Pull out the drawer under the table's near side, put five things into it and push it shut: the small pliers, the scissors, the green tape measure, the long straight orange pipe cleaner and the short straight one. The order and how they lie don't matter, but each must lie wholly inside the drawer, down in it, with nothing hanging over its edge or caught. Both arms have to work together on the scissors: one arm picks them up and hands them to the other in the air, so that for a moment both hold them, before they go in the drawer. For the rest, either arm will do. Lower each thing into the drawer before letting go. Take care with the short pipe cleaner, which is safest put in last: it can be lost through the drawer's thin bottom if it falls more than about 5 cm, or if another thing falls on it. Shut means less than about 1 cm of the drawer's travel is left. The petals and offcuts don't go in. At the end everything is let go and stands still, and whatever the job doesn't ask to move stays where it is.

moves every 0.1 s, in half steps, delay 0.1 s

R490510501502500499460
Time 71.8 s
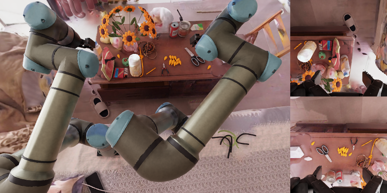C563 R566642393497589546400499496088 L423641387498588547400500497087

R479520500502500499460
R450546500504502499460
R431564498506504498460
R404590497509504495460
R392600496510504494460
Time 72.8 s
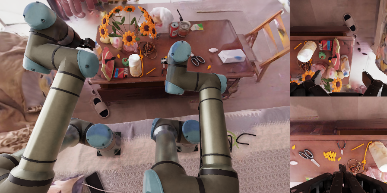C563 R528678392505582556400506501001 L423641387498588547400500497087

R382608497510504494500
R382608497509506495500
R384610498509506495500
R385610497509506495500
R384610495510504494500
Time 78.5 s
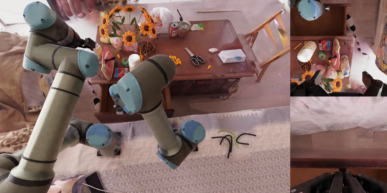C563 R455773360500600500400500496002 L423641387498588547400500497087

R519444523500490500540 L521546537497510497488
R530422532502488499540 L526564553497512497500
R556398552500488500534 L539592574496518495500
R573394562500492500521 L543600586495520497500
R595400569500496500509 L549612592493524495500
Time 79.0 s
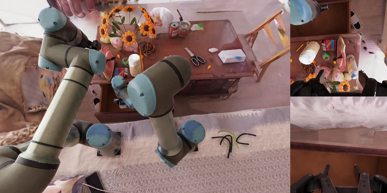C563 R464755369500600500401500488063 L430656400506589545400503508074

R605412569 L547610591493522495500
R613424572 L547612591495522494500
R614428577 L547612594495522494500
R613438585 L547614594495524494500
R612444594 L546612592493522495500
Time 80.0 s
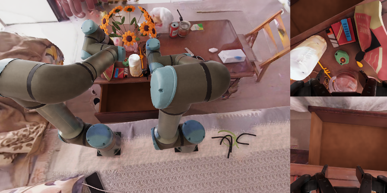C563 R510731408500600500401500488064 L451704440527591532409513540074

R599500615500502500500 L532586560496510498500
R588516596 L526580546494506499500
R577528579 L524584538496506501500
R551530549 L519578529494500505500
R537524534 L515570521496494508500
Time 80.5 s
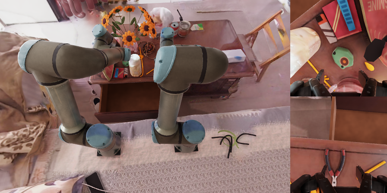C563 R532734431500600500401500489064 L457726452529592525412515546074

R516514513 L509552514496492508500
R508508506 L506542508498494507500
L503524503
L503510503
hold
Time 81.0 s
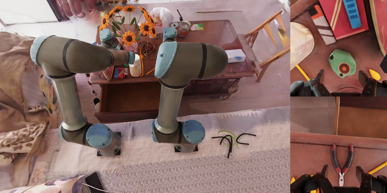C563 R534735432500600500401500489064 L459734454524594525410511542074

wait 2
R498510501 L501510502500496503500
R498522501500504500500 L501518502500494503500
R498532501 L500528500499492506500
R497534500 L499532498498492507500
R497530500 L499532498496492508500
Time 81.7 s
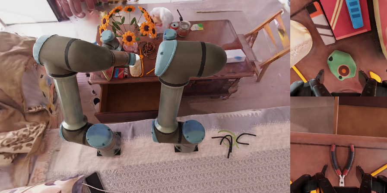C563 R534739433500600500400500491064 L459738455520594526408509539074

R499528498 L499530498498494507500
R500516500 L500516500
R500506500 L500508500
hold
hold
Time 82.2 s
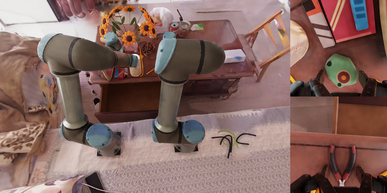C563 R533744433500600500400500491064 L459742455516595525407506536074

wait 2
R500498500500500500460 L500500497500500500460
R502500499500500500460 L500500497500500500460
R500500500500500500460 L500500500500500500460
R501500502500500500460 L501498502500500500460
R501500502500500500460 L501498502500500500460
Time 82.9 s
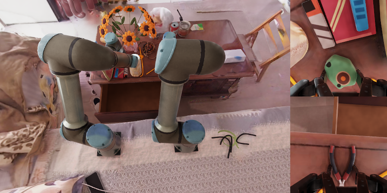C563 R533743433500600500400500491045 L459742454516595525407506536062

R500500500500500500460 L500498500500500500460
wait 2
R500486500 L501486502500502497490
R499474498 L501474502502506493490
R494458487500488500490 L499452498502512490490
R488456473500476500490 L496442495503514487490
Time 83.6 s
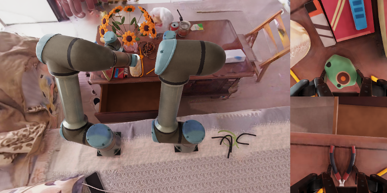C563 R533741432500600500400500490045 L459739454519595525408508538062

R477466444500450500490 L494428490504516486490
R470482426500434500490 L491426486504516486490
R462494411500420500490 L483418473504508492490
R462494411501420502490 L479416463502500499490
R461496410501420502490 L476414450501492502490
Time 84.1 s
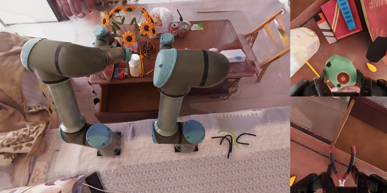C563 R527735418500600499414500448045 L457723451529592525413515547062

R464496410500420500490 L475418442501492504490
R465502417500420500490 L474436420498482507490
R467506420500420500490 L473450402495474512490
R471518431500420500490 L471486381489462515490
R473526437500420500490 L472506373487456519490
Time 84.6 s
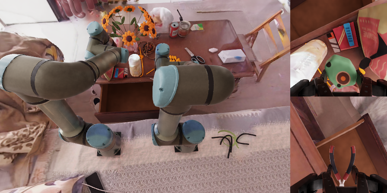C563 R519736397500600500468500405045 L451707432519594527406509532062

R477558444500442500490 L465538365482460515490
R477582444501464502490 L459552367479470512490
R482620460500488500490 L452572371475478508490
R489640478 L450578375475478508490
R496656493 L452596389475476508490
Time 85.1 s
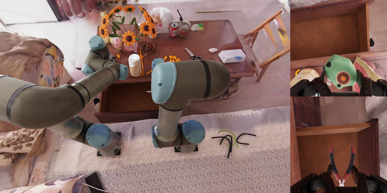C563 R515757387500600500495500400045 L441719402504599514400503507062

R499656496 L455610399477476506490
R501654494497500500490 L464630429484484506490
R501656492494500499490 L469640445491494502490
R501644489492500499490 L478650471
R500632487489500499490 L483652483496500498490
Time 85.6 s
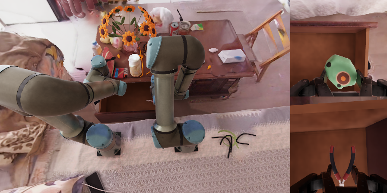C563 R515792386500600497495497400045 L434747386500600503400500496062

R499598490492500499490 L489654493
R501576494 L488654495494500499490
R500550497 L489656491
R499540498 L491656492493500501490
R500520500 L495644491492500499490
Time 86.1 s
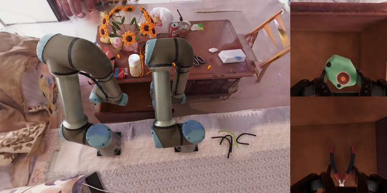C563 R515808384501600494495494400045 L431782385500600500400500496062

R500510500 L498630491489500499490
L498598491492500499490
L499574493
L499548496
L499540496
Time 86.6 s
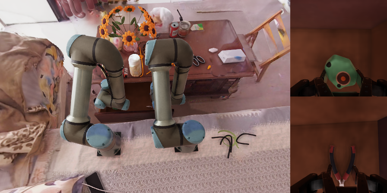C563 R515810384501600494495494400045 L431804384500600495400500496062

L499522498
L499510498
hold
hold
R500500500498500501518 L500500497500500500516
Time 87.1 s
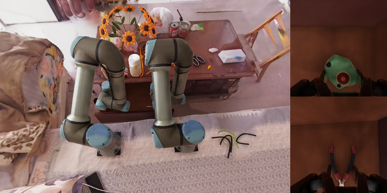C563 R515810384501600494495494400045 L431806384500600495400500496062

R500500500498500501518 L500500497500500500516
R501484502500500500518 L500486497500500500516
R501470504503500500511 L500474500500500500510
R499430506506500501500 L501432504503500500500
R498404507506500501500 L502404506506500501500
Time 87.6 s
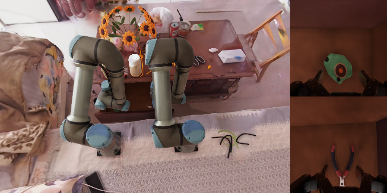C563 R515805385500600494495494400063 L431802384500600495400500496078

R503364510508500501500 L514366507508500501500
R512350511510502499500 L522354508508502501500
R528340508511512504500 L543344508506504501500
R539344506508524506500 L555350506503508500500
R552348503506532510500 L568352503500508500500
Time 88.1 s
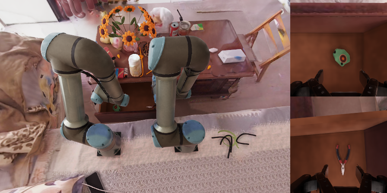C563 R519772387498600501489501401063 L438770386500600499400500498078

R558350504506532510500 L569354502500510500500
R567356512506532510500 L581360510502508499500
R572358521506534510500 L594368515502510499500
R583380553506536510500 L612392528503508500500
R593400576507538512500 L626408538501508502500
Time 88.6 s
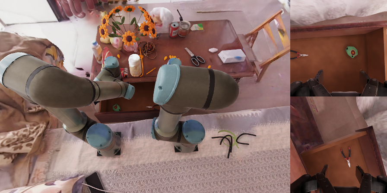C563 R534740391491599508463504407063 L457739388500600500400500505078

R597440607507536512500 L639444551501506502500
R596462618508534509500 L644462557501506502500
R594486628505532509500 L648484561501506502500
R595488629505532509500 L646488563
R593492630506532510500 L643492574503506500500
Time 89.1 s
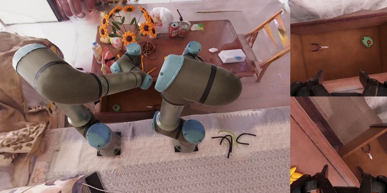C563 R556731418487598516439504421063 L489731400499600501401499510078

R593492630506532510500 L636492582
R593492630506532510500 L609494602505502503500
R593492630505532509500 L584498613508494506500
R591496627505530509500 L537502625515488508500
R591502627505530509500 L510504630518484509500
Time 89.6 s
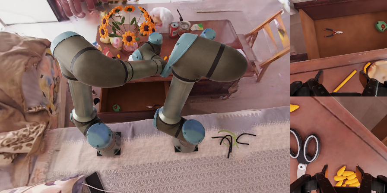C563 R577729448485596524421503439063 L512730423496600506400495509078

R581516609505526509500 L474506628518482509500
R568528594505526509500 L462508623516482510500
R544530562502518506500 L444512602511480507500
R530526542503512503500 L438514585507480505500
R513514515 L427516566503480503500
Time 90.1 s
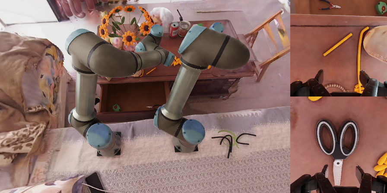C563 R591734467484594530412500453063 L503732448488598515401489493078

R505508506 L422516560503480503500
L437514540501484502500
L455510530501488502500
L480504514
L491502508
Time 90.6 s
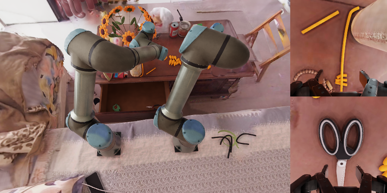C563 R592734468485594530411501453063 L491734457485598515402488482078

hold
hold
R500508503498502501494 L499506498496500498460
R497514505498504501494 L496512495493502495460
R495522509500504500494 L496522493485502492460
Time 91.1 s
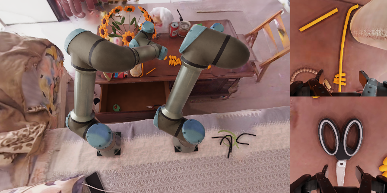C563 R592735468484594530411500454060 L490735457485598514402488482068

R493524511 L495528491482504491465
R495528509 L496528493486502493480
R496526508 L497522497495502497488
R498522507 L497520500
R498518507 L497522500
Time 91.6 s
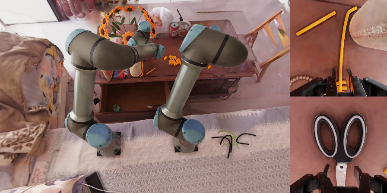C563 R590741470485594530411500455057 L489740456490599505402491485023

R499510506 L497520500
R498504504 L497518500
L497512500
L497506500
hold
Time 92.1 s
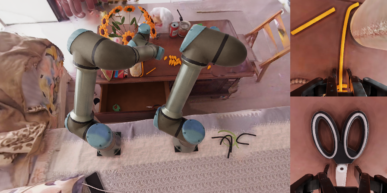C563 R590743470485594530411500455057 L489743456490599505402491485023

hold
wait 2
R503500500500500500460 L502502499500500500476
R502500499500500500460 L502502499500500500476
R502500499500500500460 L502502499500500500478
R500500500500500500463 L500500500500500500495
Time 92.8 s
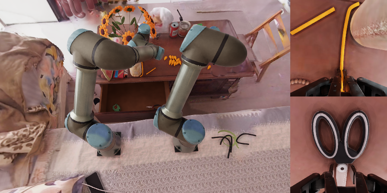C563 R590743470485594531411500455032 L489744456490599505402491485005

R500500500500500500475
R500500500500500500475
R500500500500500500475
hold
R502494499 L503486497
R502490496 L506472498
R504476492 L521452488
R504466489 L536440480502502499496
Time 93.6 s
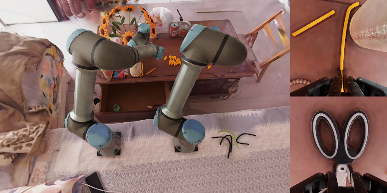C563 R590742470485594530411500455026 L489741455490599505402491485004

R497458481 L565444459502506499496
R491458474501498502490 L583456443500508500496
R476466462501490502490 L585468418499518498496
R468476459500482500490 L574472404497526497496
R450488450500474500490 L549478381496546493496
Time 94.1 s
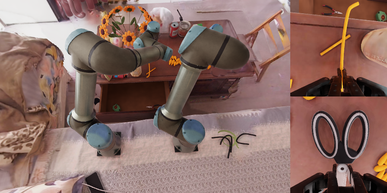C563 R588734464483594530412500452026 L504732443491599505401492492004

R441492445500472500490 L533484368494556492496
R432496437500472500490 L500490359492570491496
R430496436500472500490 L484492362491572489496
R428496433500470500490 L448498379495578491496
R428496433500468500490 L430502394499580493496
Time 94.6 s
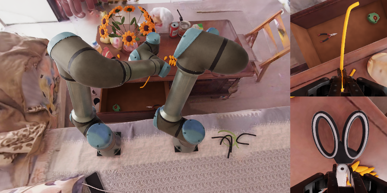C563 R573733449477594525426500433026 L506729411501600501411500545004

R429496434500470500490 L395508415502582496496
R429496434500470500490 L379510424502582496496
R429496434500470500490 L365514433503582497496
R429496434502470499490 L368518436505582496496
R429496434500470500490 L380532444503582495496
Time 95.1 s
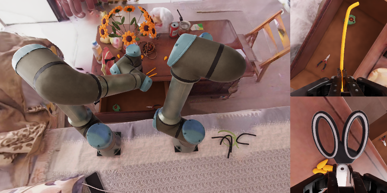C563 R557733434472594519444500417026 L479732393504600502457500590004

R428496433500470500490 L391546451502582496496
R428496433500470500490 L410578461500556497496
R428498433501470502490 L421602467502532499496
R429498434501470502490 L448634481500508500496
R429498434500470500490 L464648491
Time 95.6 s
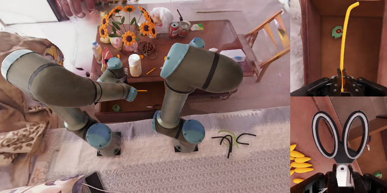C563 R543732420468594512463500407026 L460748385507600500495500600004

R429496434502470499490 L478658502
R431496433500470500490 L478658508
R431496433500470500490 L485654528504500499496
R430498436500470500490 L489650549510500499496
R437498440500472500490 L493634566514500501496
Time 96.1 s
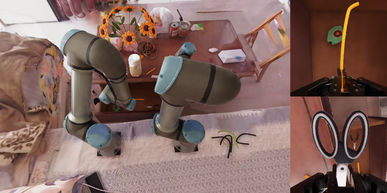C563 R527732405466594505486500401026 L455783387507600502496499600004

R445498447500476500490 L494620570514500501496
R457498458500482500490 L496588558511500501496
R463498466500486500490 L498568541507500499496
R475500476500490500490 L498546523
R483498483500492500490 L498540517
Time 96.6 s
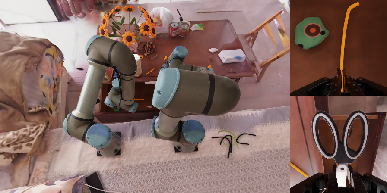C563 R516731395466594499503500400026 L454807400507599510496490599004

R494500492 L499520506
R497498497 L501508504
hold
hold
L500500503500500500536
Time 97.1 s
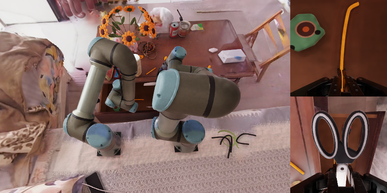C563 R515731394466594498504500400026 L454809400507599510496490599004

L498500501500500500536
L500486500500500500535
L502472496500500500522
L502440480500500500510
L501418467497500500500
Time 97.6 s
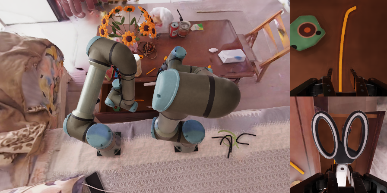C563 R515731394466594498505500400026 L454805399507599510496490599040

L505390441490500501500
L508382425483500498500
L519368429485500494500
L527360448489500491500
L542354475497500490500
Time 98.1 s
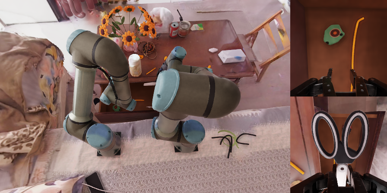C563 R515731394466594498505500400026 L457777386509600501496499600040

L546354490500500487500
L551354502501498486500
L551354505500498484500
L559356508500498484500
L566360510502500483500
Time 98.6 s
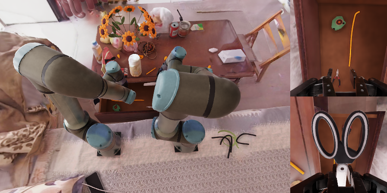C563 R515731394466594498505500400026 L468744385520598501495501600040

L589380519502500483500
L610398528502500483500
L615438532501500486500
L608462532503498487500
L577488524501500492500
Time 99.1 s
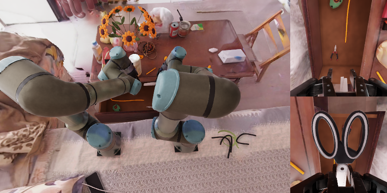C563 R515731394466594498505500400026 L490724391532595502494500600040

L554492518
L524498506
L511500504
hold
hold
